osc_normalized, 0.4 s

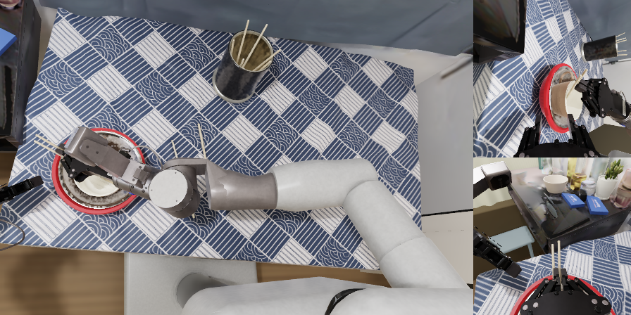R 346 328 114, 41 80 -44, 89 -46 0, 3. L 282 388 95, 48 -70 -53, 5 -58 81, 43. Camera 152 181 840, 23 -26 -94, -6 -97 25

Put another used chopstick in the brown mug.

[-0.001, 0.002, -0.002, 0.014, -0.004, -0.003, 0.58, 0.000, 0.000, 0.000, 0.000, 0.000, 0.000, -0.22]
